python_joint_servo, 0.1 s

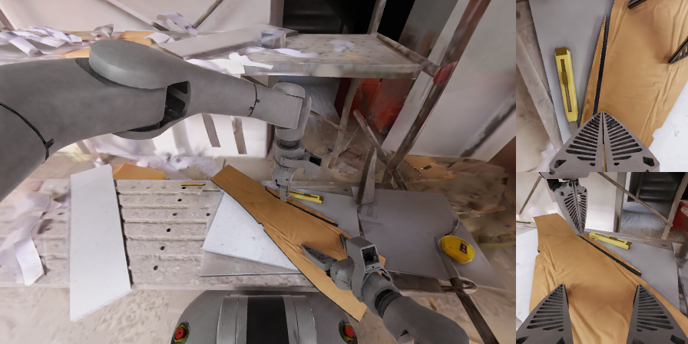R joints -108 -9 3 -143 1 -29 11, 348 -181 26, 79 21 -57, 26 -97 0, 119. L joints -39 1 111 -70 -29 40 -60, 497 -75 54, -2 -4 -100, -92 38 0, 0. Base. Camera 50 23 630, 71 -1 -71, -1 -100 0
right.servo_j([-1.888, -0.153, 0.048, -2.491, 0.014, -0.500, 0.192])
right.gripper.move(0.119)
left.servo_j([-0.680, 0.025, 1.945, -1.218, -0.498, 0.704, -1.056])
left.gripper.move(0.000)
base.move(0.000, 0.000, 0.000)

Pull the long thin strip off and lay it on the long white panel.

right.servo_j([-1.888, -0.153, 0.047, -2.491, 0.013, -0.507, 0.191])
left.servo_j([-0.703, 0.114, 1.965, -1.298, -0.495, 0.666, -1.052])
